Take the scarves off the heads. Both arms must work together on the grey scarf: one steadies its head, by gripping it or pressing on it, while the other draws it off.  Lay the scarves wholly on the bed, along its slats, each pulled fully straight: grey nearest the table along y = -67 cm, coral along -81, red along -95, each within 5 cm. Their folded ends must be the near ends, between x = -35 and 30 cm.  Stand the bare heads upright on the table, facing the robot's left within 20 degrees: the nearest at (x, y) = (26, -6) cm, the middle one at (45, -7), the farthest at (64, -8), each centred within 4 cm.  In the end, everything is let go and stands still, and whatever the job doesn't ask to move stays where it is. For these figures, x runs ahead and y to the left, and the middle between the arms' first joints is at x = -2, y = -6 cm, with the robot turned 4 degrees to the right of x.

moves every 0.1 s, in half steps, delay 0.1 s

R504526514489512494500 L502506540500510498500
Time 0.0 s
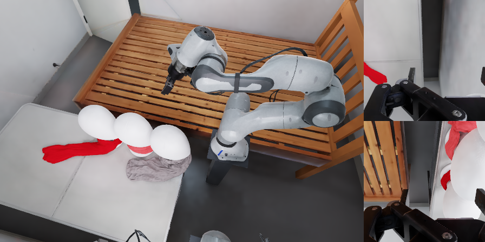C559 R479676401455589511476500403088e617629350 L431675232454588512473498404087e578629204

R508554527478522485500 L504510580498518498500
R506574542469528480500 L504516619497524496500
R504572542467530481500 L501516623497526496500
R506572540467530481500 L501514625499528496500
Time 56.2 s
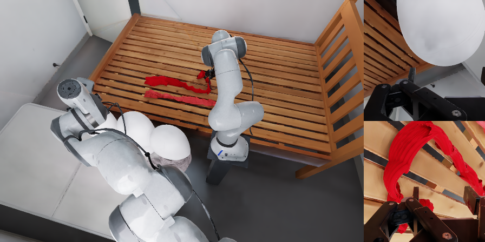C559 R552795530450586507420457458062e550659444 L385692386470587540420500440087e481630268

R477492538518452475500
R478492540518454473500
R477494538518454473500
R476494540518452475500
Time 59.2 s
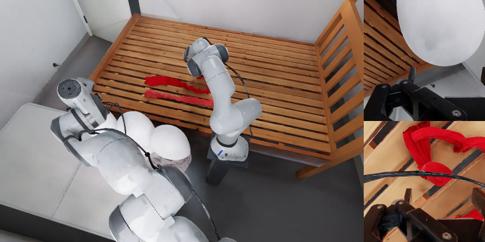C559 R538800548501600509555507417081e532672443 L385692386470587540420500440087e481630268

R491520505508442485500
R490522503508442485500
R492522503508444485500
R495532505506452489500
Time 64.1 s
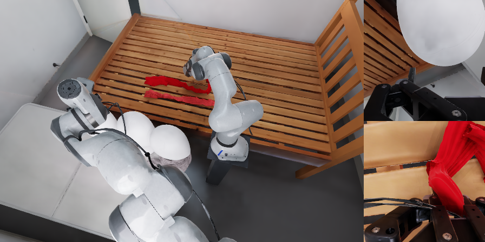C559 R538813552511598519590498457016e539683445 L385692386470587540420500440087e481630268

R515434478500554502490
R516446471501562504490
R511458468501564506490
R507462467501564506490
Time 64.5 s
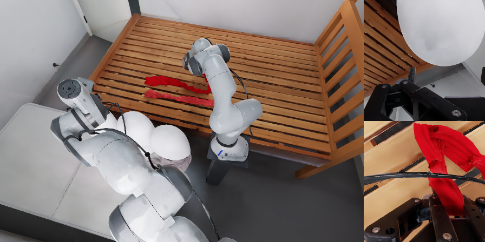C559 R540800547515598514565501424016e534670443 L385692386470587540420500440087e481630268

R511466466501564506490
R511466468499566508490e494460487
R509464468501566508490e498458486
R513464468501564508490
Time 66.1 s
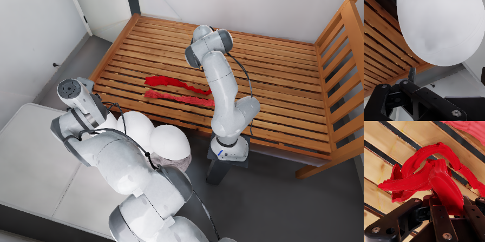C559 R557779521500600498403500478015e530645431 L385692386470587540420500440087e481630268

R582540478496564499490e524520523
R584540477498566498490
R580538478498566498490
R577538476498564498490
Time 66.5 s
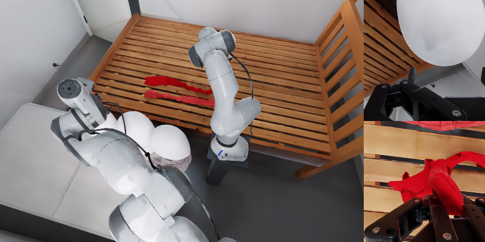C559 R572787516500600496402500521015e534648435 L385692386470587540420500440087e481630268

R580538478496564499490
R586538479496564501490
R582538481496564501490
R580540480498564498490
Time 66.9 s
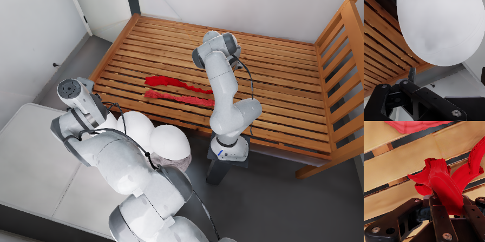C559 R590795510498600494424502565015e539655440 L385692386470587540420500440087e481630268

R580538480498564498490
R580538480496564499490
R584538479496562499490
R586538481498558498490e555538518
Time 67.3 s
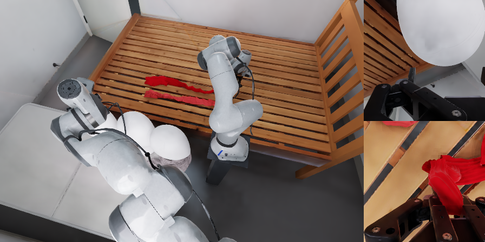C559 R610804504495600493469505595015e548664445 L385692386470587540420500440087e481630268

R582534481498546498490e557534514
R581528486498538500490
R577524488498530498490
R571524487500524498490
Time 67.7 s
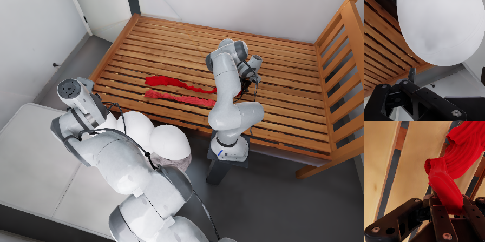C559 R625810500494600493497507600015e558670447 L385692386470587540420500440087e481630268

R567522488500520498490
R567520490500518498490
R571520489498518498490
R571520487498518498490
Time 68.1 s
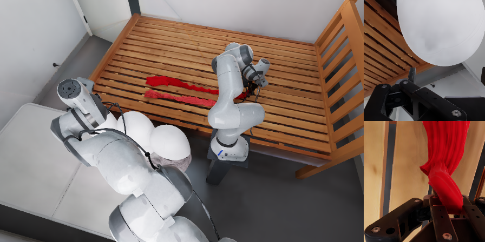C559 R639815497494600494512507599015e566677448 L385692386470587540420500440087e481630268

R559518491498516500490
R552514494500512500490
R528506498500506500490
R508502501
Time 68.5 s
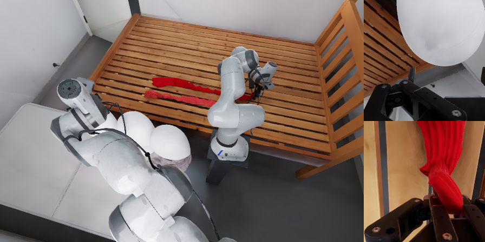C559 R651818494494600493522508597015e574682447 L385692386470587540420500440087e481630268

R497498505
R496498503
hold
hold
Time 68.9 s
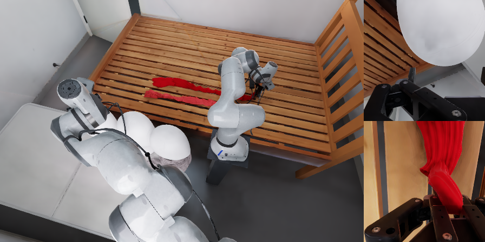C559 R651819494494600493522508597015e575683447 L385692386470587540420500440087e481630268

hold
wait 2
R500500500500500500540 L500470500
R500500500500500500540 L500442500
R502464502500500500540 L517426493498504498500
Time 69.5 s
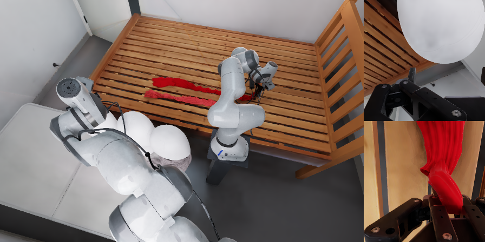C559 R651818495494600493523508597026e574681447 L385686386470586541420500440087e482629267

R505428505500500500540 L533436489498506498500
R499396506500498500537 L560474483500510500500
R494396501500496500528 L581502474502514500500
R453418487502472498518 L594520468502518500500
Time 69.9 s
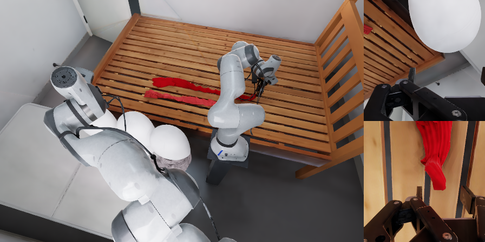C559 R652800496494600494522507597064e569670446 L397679383473587542416500446087e487622261

R416432480506448497508 L590516466502518500500
R387440473509440495500 L588514468502516500500
R386442471509438495500e432386454 L589516472502516502500
R393444472510436497500e455390444 L589516470500516502500
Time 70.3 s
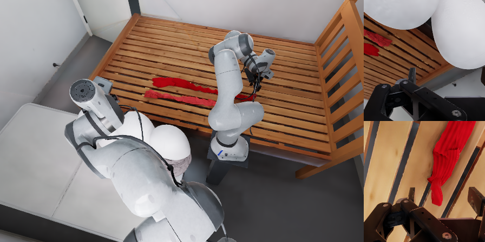C559 R631787492498600498479502598072e556651440 L416682376479587545410500457087e498612251

R395444473512436498500 L589514470500516500500
R391444474512436498500 L589514470502516500500
R389446472510436497500 L589514470502516500500
R389446474509436495500 L589516470502516502500
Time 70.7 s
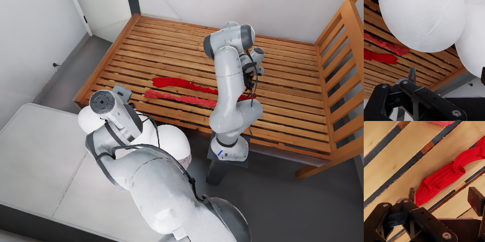C559 R608776488499600505435495576072e549631426 L434685370485586548405501468087e508607242

R391444474510436497500 L589512470502516502500
R388446470510436498500 L591514472502516502500
R388446468508436501500 L591514470500516500500
R387452461505438503500 L589514472500516500500
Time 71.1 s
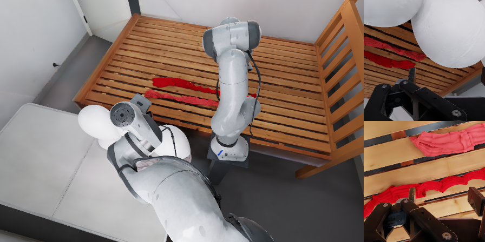C559 R587766483497599510410493542072e547618411 L451687365489586550402500479087e516604235

R386456455499440506500 L589514472502518500500
R389462448495444509500 L589514470502518502500
R388466444494446511500 L589514470502516502500
R392470440490448514500 L583520473500514500500
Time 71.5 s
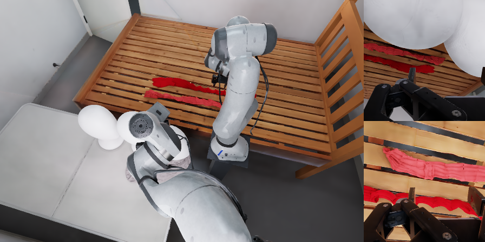C559 R559757471486599504401486494072e555608393 L472690358496586551400500492087e525603226

R391474438486448514500 L579526476500514500500
R393478435482450517500 L543540487500508502500
R391482434482452517500 L516550496
R392484431480454517500 L496536503
